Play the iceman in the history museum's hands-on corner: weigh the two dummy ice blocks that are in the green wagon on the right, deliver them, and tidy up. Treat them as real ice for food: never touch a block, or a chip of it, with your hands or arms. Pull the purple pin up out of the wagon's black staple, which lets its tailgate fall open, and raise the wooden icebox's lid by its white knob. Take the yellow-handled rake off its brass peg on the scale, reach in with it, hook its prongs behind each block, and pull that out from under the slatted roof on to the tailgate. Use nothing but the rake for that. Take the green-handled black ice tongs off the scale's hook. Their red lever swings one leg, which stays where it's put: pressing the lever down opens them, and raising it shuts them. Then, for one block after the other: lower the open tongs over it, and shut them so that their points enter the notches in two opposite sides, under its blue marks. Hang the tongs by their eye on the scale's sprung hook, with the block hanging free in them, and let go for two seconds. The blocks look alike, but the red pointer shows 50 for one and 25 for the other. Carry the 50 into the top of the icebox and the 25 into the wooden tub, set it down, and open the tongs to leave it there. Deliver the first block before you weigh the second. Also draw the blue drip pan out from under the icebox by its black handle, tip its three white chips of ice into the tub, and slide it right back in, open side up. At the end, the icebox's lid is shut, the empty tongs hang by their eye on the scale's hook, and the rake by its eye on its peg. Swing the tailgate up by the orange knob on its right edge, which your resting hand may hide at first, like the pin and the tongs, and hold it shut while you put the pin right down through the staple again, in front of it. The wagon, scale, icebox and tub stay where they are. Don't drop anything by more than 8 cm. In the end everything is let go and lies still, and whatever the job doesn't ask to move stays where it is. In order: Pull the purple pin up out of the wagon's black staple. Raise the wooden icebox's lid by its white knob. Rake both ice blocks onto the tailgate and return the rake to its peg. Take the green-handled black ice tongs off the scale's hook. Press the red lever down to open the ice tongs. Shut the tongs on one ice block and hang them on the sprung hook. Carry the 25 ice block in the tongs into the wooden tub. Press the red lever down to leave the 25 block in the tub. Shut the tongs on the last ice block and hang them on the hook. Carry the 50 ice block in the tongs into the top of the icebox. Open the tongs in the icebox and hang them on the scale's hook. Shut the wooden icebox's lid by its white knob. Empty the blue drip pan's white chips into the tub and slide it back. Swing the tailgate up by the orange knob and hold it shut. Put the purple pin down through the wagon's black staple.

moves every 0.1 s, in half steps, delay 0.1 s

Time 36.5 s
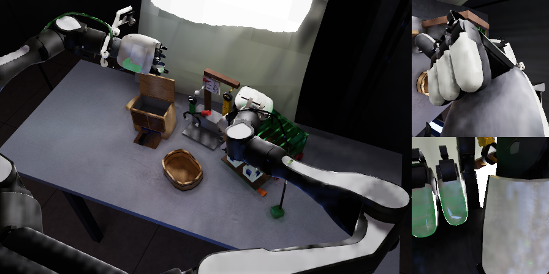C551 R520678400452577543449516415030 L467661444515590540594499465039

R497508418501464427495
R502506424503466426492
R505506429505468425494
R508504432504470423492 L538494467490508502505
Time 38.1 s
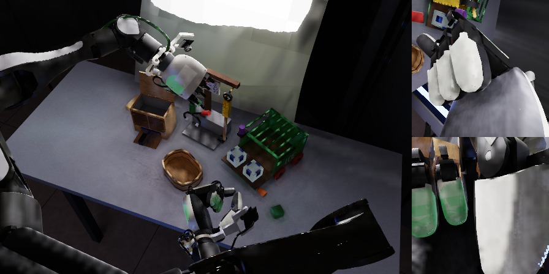C551 R525689355571532562566499425000 L494670421497599511583509444043

hold
hold
hold
L510516507
L517532514
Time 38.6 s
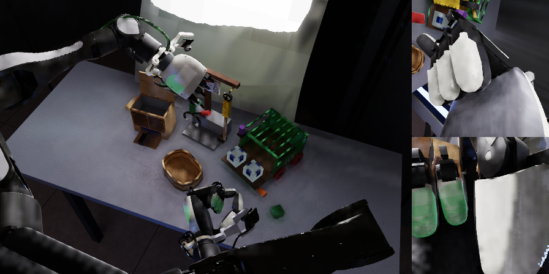C551 R525688355572532562566499425000 L494670422498599512583508445043

L517538512
L514534507
L509518500497500499460
L505508497497500499460
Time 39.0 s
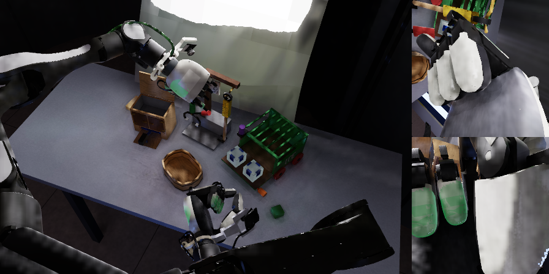C551 R525688355572532562566499425000 L496677424497599512583509445030

L504500498498502501467
L504498498500502500479
L505500496500502500479
L505500496500500500479
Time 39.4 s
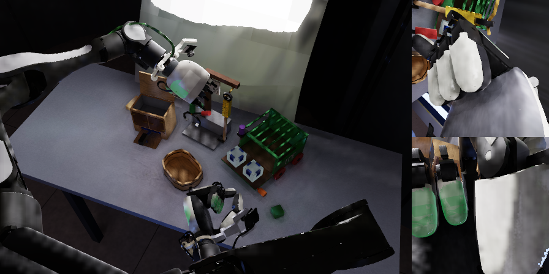C551 R525688355572532562566499425000 L496677424497599512583509445025

R514466520493488475514 L502494495
R529432539485478448511 L498488492
R536422539478472438519 L492486484
R537428527475472437516 L488486479
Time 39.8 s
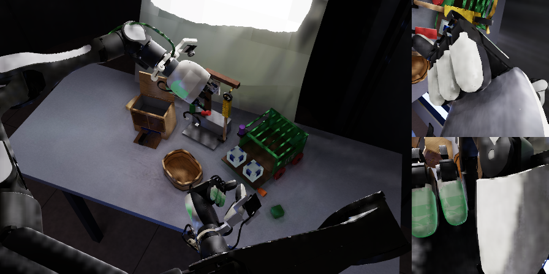C551 R528680360570517569571473435006 L496676423497599513583510445025

R526456508467468443523 L478490471
R520474495463466449519 L474492463
R510502478457460460525 L504490437499512498490
R503520468454456468520 L537484419500520496490
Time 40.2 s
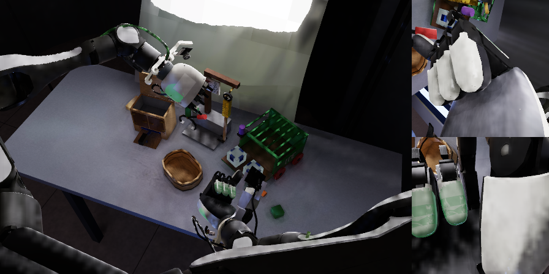C551 R529676360555513583568436465025 L493675416497599512582510444025

R490538459454450486526 L564484406500526496490
R481544458455450508521 L574488404501528497490
R473532471469444523526 L585496417502524499490
R473518484476446540521 L592502427500522500490
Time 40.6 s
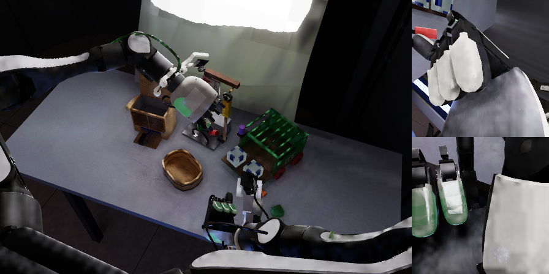C551 R522683351520536591570429513046 L506673400501599512572508431025

R479494507488456561525 L600512440500518500490
R486476526499460569520 L606518449499514503490
R503472545509470571526 L569512472499506503490
R515472555517474569520 L530504488
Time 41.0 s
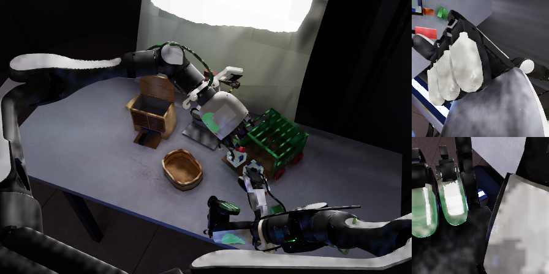C551 R519677356474531591587466536070 L524675389501599512565508424025

R530482561524482566526
R538492562530488565520 L496502506
R520506548517494541515 L497502503
R497516537503498516510
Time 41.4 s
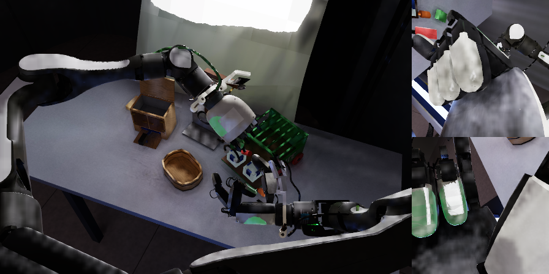C551 R525675366463506593592490538086 L524675390501599512565509425025

R482506528500498504507
R483498530501500502506
R491498519501500502505
R498498510501500502505
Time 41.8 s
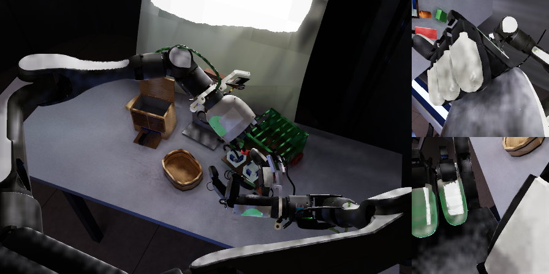C551 R522675371461505592592492539089 L524675390501599512565509425025

hold
hold
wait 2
R494504511
R488510521
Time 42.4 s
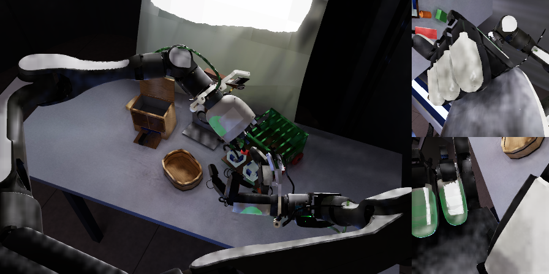C551 R522675371461505592592492539089 L524675390501599512565509425025

R485514529
R485516529
R491520519
R496524506
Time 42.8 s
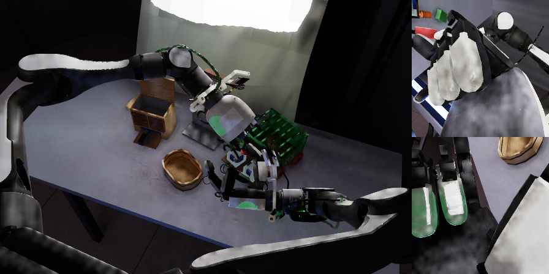C551 R520678376461505592592493539089 L523676391500599513566509425025

R503530497 L503496497
R508536490 L502496495
R509542487 L504496494
R508544488 L504496494
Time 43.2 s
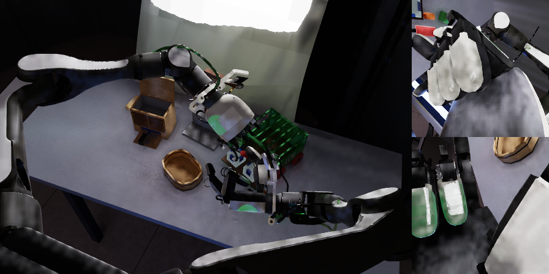C551 R521683375461504592592492539089 L523676392500599512566509426025

R506542489 L503498497
R504542489
R504526494
R501518497 L497502503
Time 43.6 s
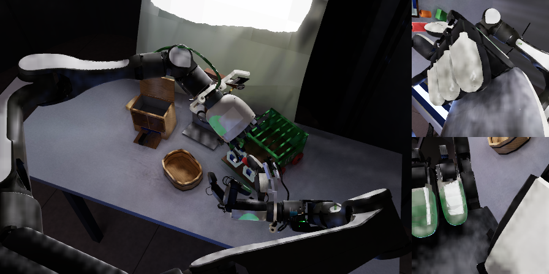C551 R522688373461502592592493539089 L523676390500599512565509425025

R527512472
R548510447
R557524443487512495500 L525500488498500496490
R557530456480526494500 L549504477496500495490
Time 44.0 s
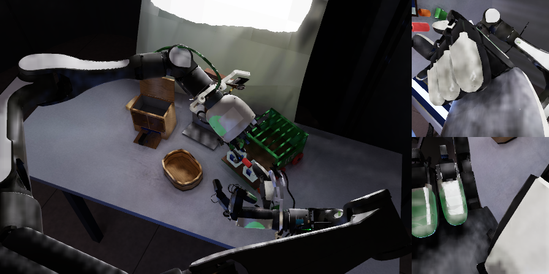C551 R528691367463506593592493537089 L524675390501599511566508425025

R552540469473536495500 L565504463493500494490
R546550472469540495500 L567506460493502494490
R544552475469542495500 L566506463493502494490
R541550474469542495500 L565508465493500494490
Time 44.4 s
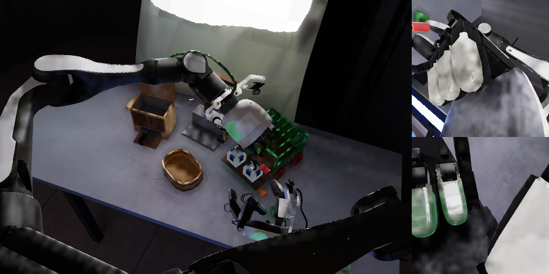C551 R538699363489524597599495512089 L537675383506600506565501424025

R525532482480526496500 L539512484
R508512490490508498500 L509516500
R502502495 L491518513
R502498499 L486518517
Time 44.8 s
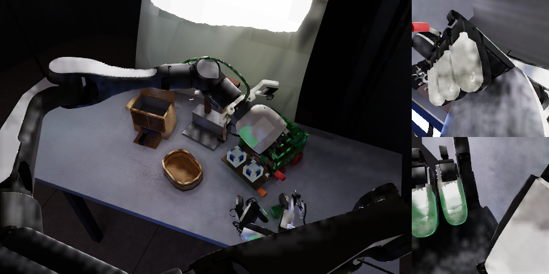C551 R541702361501532595600494501089 L542676381508600504565498424025

L491514513
L494510507
L497504503
L496504502
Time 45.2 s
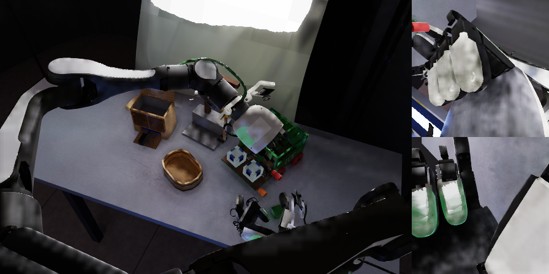C551 R541702361501532595600494501089 L540678382507600504566498425025

L496506502
L496504502
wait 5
R497510526 L499510503
R490520551 L495518504501500497490
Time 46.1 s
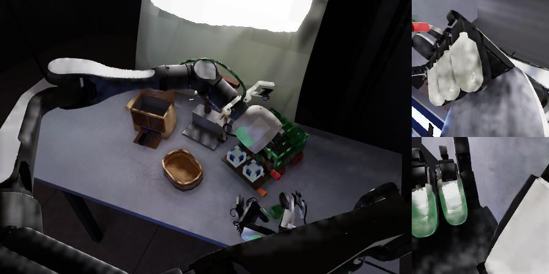C551 R541703361500533594600494503089 L540678383508600505566499424025

R492514544 L495520503
R497504521 L491524504501498497490
R497502503 L496512502
hold
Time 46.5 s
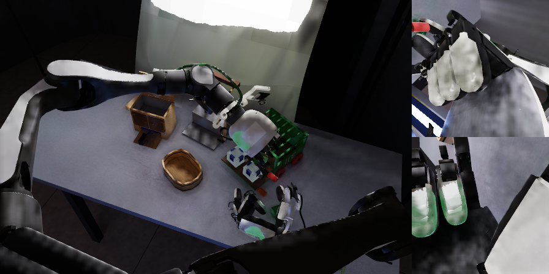C551 R540705367501532595600493501089 L538683383509599506566499424025

R490500511 L497498503
R481500522 L491500513
R474498530 L492500510
R472498531 L495500504
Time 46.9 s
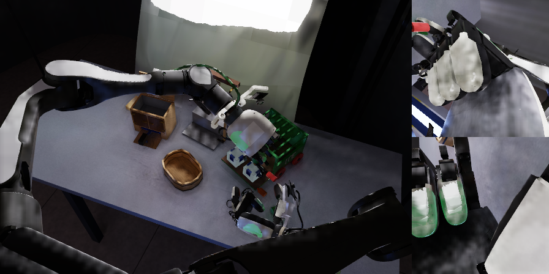C551 R538705371501532595600493501089 L537683385509599506566498425025

R481484520
R490470507
R497462499
R504460500
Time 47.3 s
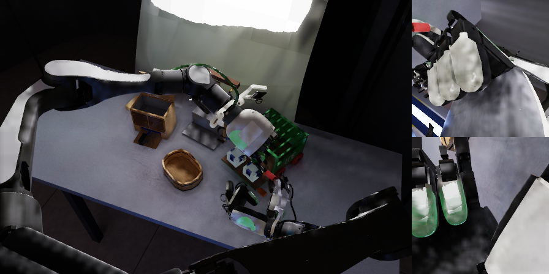C551 R535701372500533595600494502089 L537683385509599506566498425025

R502462504
R498464505
R497464508
R497464508
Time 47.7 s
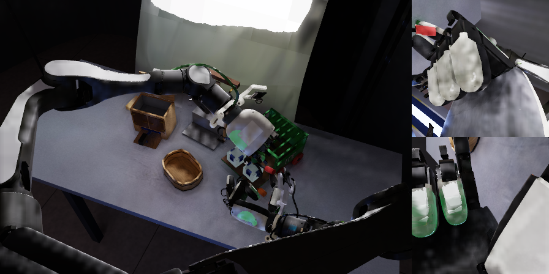C551 R535695373500533594600494502089 L537683385509599506566498425025

R498476505
R499488503
R517492479
R535490457
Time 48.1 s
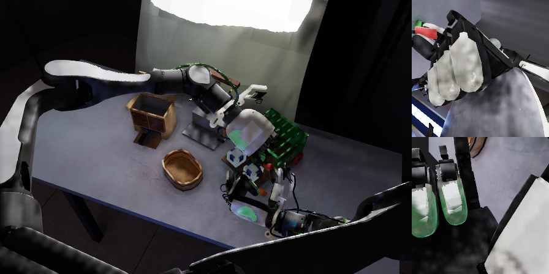C551 R535692373501532595600494501089 L537683385509599506566498425025

R532496465
R515500484
R504498498
hold
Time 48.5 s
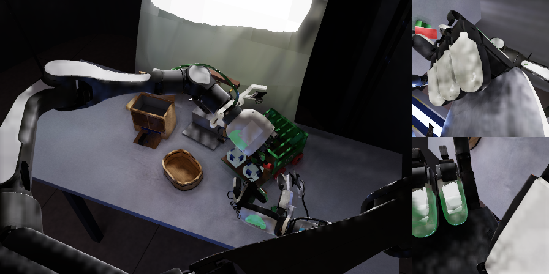C551 R539692368500533594600493502089 L537683385509599506566498425025

hold
R468490479511478499500 L499484498
R437482459521456497500 L499468494503500503490
R422482446522444496500 L498454492506500504490
R421482448522446496500 L499452489506500504490
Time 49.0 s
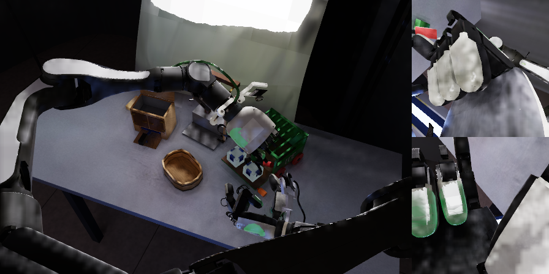C551 R529689361478524595596490525089 L537678384506600507566501425025

R454486473514468498500 L499450489505502502490
R484492494506490499500 L500452491507502501490
R500498504 L456462509505500497490
L412472525505500496490
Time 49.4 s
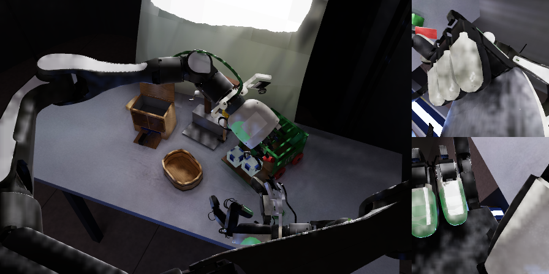C551 R523687357464518592592487538089 L535670382506599510566504425025

L381486547502492499490
L378492556502488499490
L388500567502484499490
L396506570501482502490
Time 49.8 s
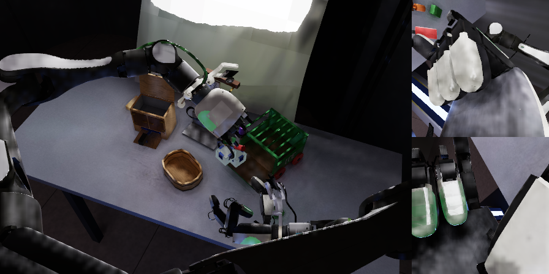C551 R523687357464518592592487538089 L513669392505599512569505428025

L404512582499478503490
L411518588498476505490
L416522594499474507490
L420524599499474507490
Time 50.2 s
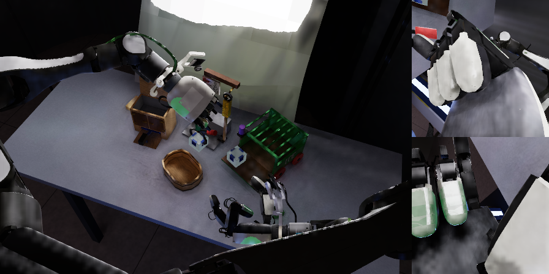C551 R523687357465518592592487538089 L497672407499599512578508438025

L455516569499484503490
L488506541498492501490
L511498519
L520498510
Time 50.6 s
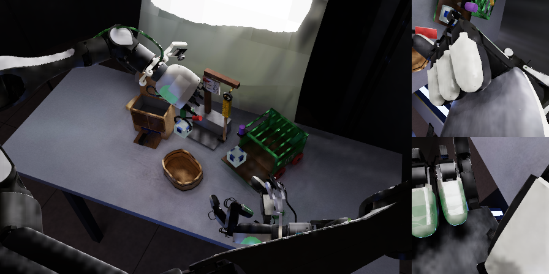C551 R523687357465518592592487538089 L490675418496599512583510445025

L516498506
L507496506
L503496501
L503496501
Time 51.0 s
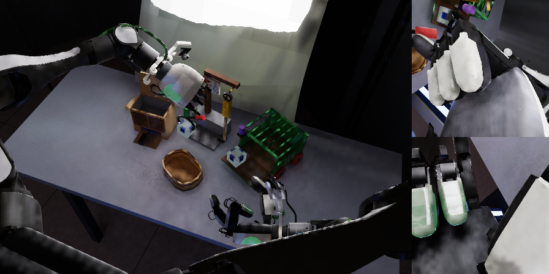C551 R523687357465518592592487538089 L492675418496599512583510445025

L503496501
L503496501
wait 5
L503500505
L503500512
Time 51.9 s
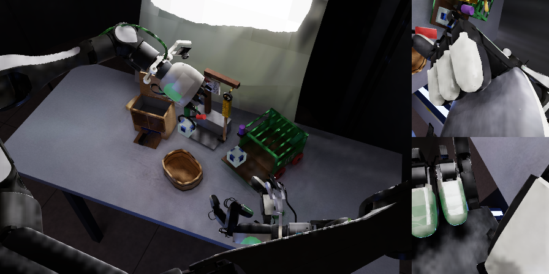C551 R523687357465518592592487538089 L492674419497599511583509444025

L508502516
L511504519
L513506518
L512510516
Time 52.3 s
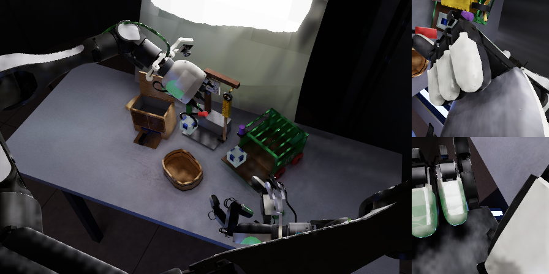C551 R523687357465518592592487538089 L494675422497599512583509445025

L509512515
L509512514
L506516508
L501520502
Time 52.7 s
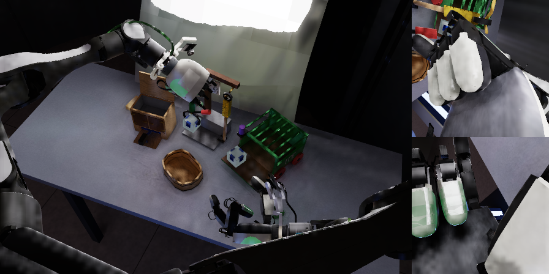C551 R523687357465518592592487538089 L496677425497599512583509445025

L499524498
L499524498
L500516500
L500508500
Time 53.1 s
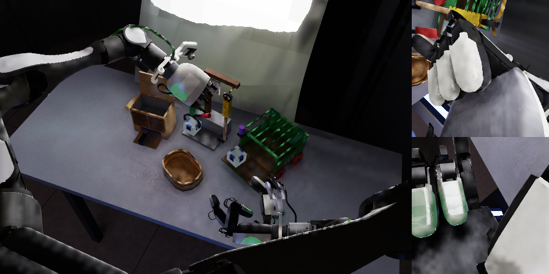C551 R523687357465518592592487538089 L496680424497599511583509444025

hold
hold
L500502500500500500529
L500502500500500500529
L500502500500500500523
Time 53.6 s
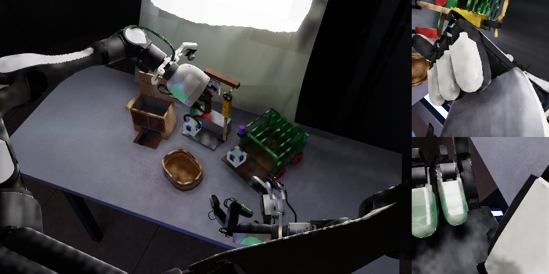C551 R523687357465518592592487538089 L496680424498599511583508444033

L498502501501500502514
L498500501501500502509
L498500501500500500507
L499502498500500500506
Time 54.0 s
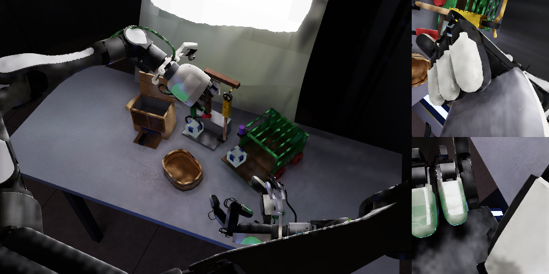C551 R523687357465518592592487538089 L496680424498599512583509444042

L497500499500500500505
L498500501500500500505
L486492480
L473484460
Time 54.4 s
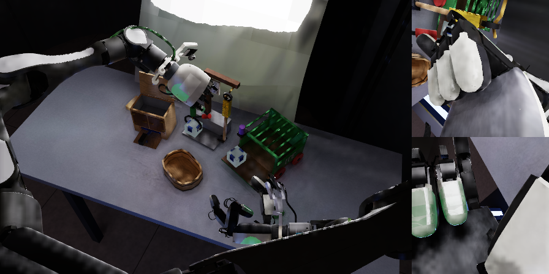C551 R523687357465518592592487538089 L496680424497599512583508445043

L453482465
L441482481
L425484509
L414486524
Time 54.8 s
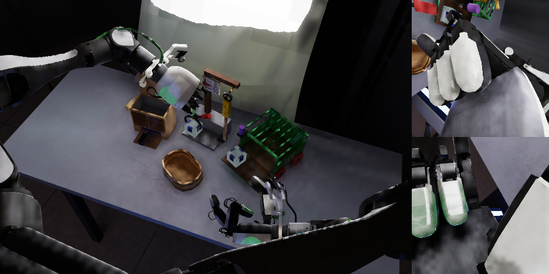C551 R523687357465518592592487538089 L486677419498599511583508444043

L440492519
L472496511
L496498502
L503498497
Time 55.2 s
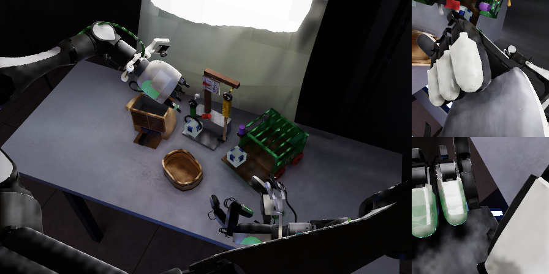C551 R523687357465518592592487538089 L478676422497599512583509445044

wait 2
L531504486
L561508474
L578512473
L574514479
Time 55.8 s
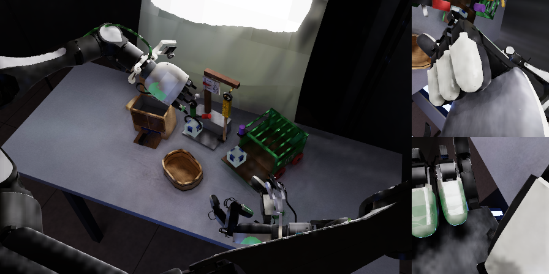C551 R523687357465518592592487538089 L487676419498599512583508445044

L554516506
L539518528
L524518537
L518514534
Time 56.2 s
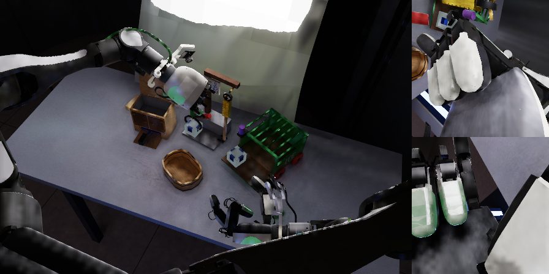C551 R523687357465518592592487538089 L496679422498599512583508445044

L508508518501500502460
L505504506500500500460
L500502500500500500466
L502500499500500500479
